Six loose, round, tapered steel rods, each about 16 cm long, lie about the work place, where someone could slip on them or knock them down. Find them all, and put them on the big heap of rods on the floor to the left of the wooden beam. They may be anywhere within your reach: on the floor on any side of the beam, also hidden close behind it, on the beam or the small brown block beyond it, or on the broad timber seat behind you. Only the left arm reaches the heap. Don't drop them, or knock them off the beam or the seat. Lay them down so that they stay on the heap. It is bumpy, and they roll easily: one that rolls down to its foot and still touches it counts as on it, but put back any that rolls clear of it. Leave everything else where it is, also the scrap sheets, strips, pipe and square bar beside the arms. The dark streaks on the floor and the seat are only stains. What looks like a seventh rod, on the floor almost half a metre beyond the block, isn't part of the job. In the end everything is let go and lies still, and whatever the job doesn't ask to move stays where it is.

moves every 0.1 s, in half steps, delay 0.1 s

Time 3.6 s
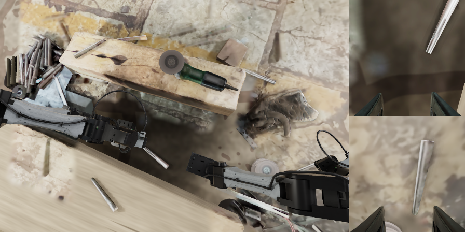C581 R621726225506600507550503413045 L432712255519598496474501404045

R538570467494514506500 L537550430493532492500
R522568477495510506500 L538548432493532492500
R512562486497506503500 L540548431493532492500
R502542493 L542550431493532490500
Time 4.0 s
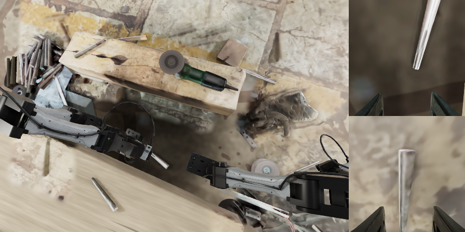C581 R627736220505600504545501410045 L436721245519598492459500409045

R501522498 L546544432492530488500
R498512499 L547536435492528488500
R494510500 L544526447492522488500
R491510499500502506500 L537522457493516490500
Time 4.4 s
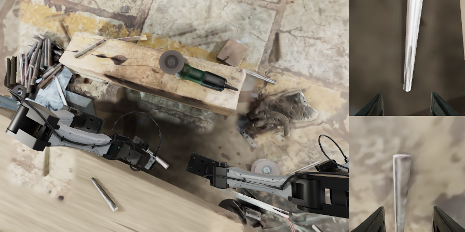C581 R629739220507600503544500410045 L440731237520597488446500416045

R489510499500502506500 L528522468494512494500
R489510499500502506500 L522520475494510495500
R492508500 L518518478495508497500
R494504500 L514514479495508497500
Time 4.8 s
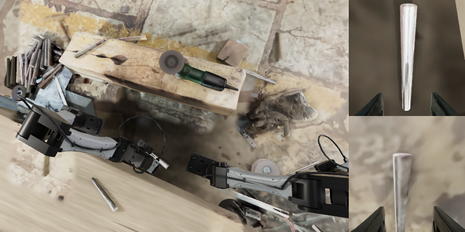C581 R628740219505600503544500410045 L443735234522597485442501418045

L514514479495506497500
L513514479495506497500
L511516480498506499500
L509512483498506499500
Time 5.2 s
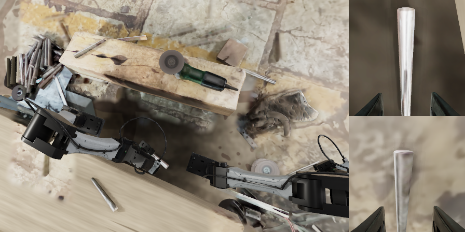C581 R627741219504600503543501410045 L444738232522596484441501419045

L510506484
L509502489
L508500491
L506500492
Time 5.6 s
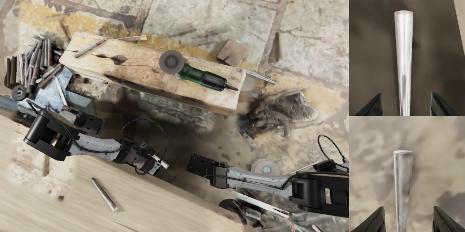C581 R627741219504600503543501410045 L445739231523596484440501420045

L504502493
L502502493
L499502496
hold
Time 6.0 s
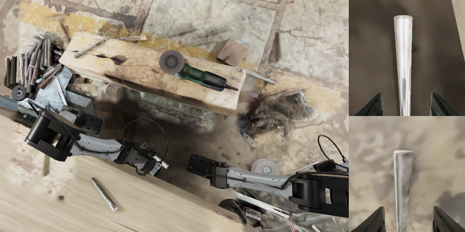C581 R627741219504600503543501410045 L445739230523596483439501421045

hold
hold
hold
R500528506499504502500 L506530500500500500500
R497550509497508505500 L514552498498498499500
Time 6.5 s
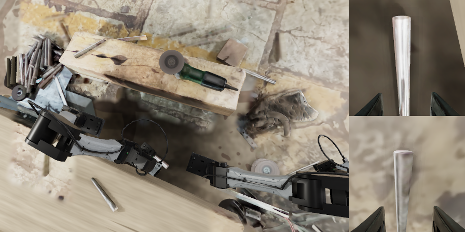C581 R627741219504600503543501410045 L445739230523596483439500421045

R497556509497508505500 L515556500
R494560508499506502500 L516548497
R501548510 L523534493495500491500
R505542511499502496500 L525530492495498491500
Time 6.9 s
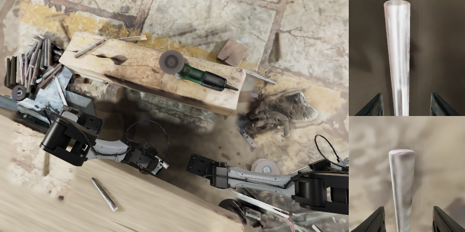C581 R626748219501600502539502408045 L445748230520596483439499421045

R501542510 L521528494498498492500
R497540509 L518524497498498494500
R496534507 L516516497498498494500
R496528507 L515514500
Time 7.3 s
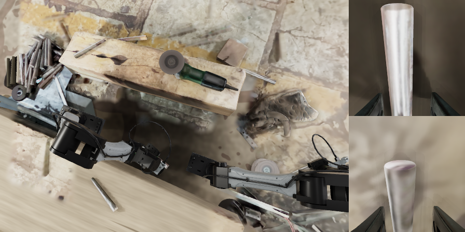C581 R627753220502600502538501408045 L447753229522596482438499421045

R498526507 L508518500
R496528507 L505522503
R500500500 L500500500500500500500
R500500500 L500500500
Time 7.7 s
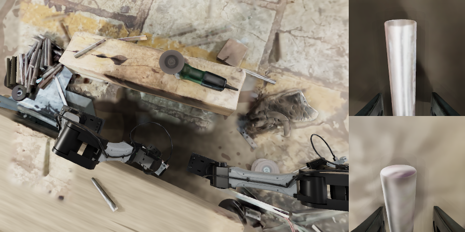C581 R627756220502600502538501408045 L450754228525595481438500421045

L492502502
L493502504
R496504501 L491502505
R496504501 L491502505
R493506504501500502460 L492504507501498504460
